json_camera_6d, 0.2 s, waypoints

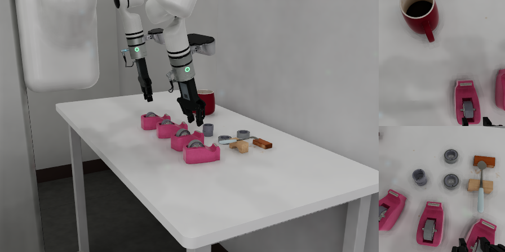R 16 -19 1176, 20 81 56, 70 28 -66, 27. L -141 -100 1443, 16 92 35, 36 28 -89, 29. Camera 440, 0 -96 -29
{"right": {"position": [0.016, -0.019, 1.176], "rotation": [0.688, -0.520, 0.507, 0.698, 0.281, -0.659], "gripper": 0.027}, "left": {"position": [-0.141, -0.100, 1.443], "rotation": [0.917, -0.276, 0.290, 0.364, 0.277, -0.889], "gripper": 0.029}}

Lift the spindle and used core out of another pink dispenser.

{"right": {"position": [0.026, -0.033, 1.184], "rotation": [0.460, -0.661, 0.593, 0.874, 0.219, -0.435], "gripper": 0.046}, "left": {"position": [-0.141, -0.100, 1.443], "rotation": [0.916, -0.276, 0.291, 0.366, 0.275, -0.889], "gripper": 0.028}}
